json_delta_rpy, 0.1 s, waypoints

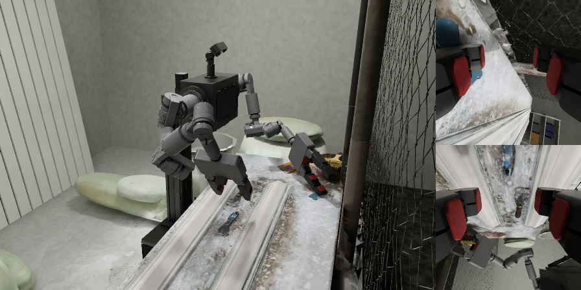R 414 -463 121, -2 62 -78, -100 -3 0, 106. L 726 -112 70, 69 -62 -37, 23 -30 92, 105. Base. Head 8 52. Camera 975 -1779 853, -41 85 -34, 90 43 0

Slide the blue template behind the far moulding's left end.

{"right": {"position": {"x": 0.2, "y": 0.4, "z": 0.4}, "rotation": {"roll": 0.4, "pitch": 0.1, "yaw": -0.6}}, "left": {"position": {"x": -6.1, "y": -9.1, "z": -0.3}, "rotation": {"roll": -0.5, "pitch": 0.7, "yaw": -0.1}, "grip": 1.00}, "head": {"pan": 0.0, "tilt": -0.1}}
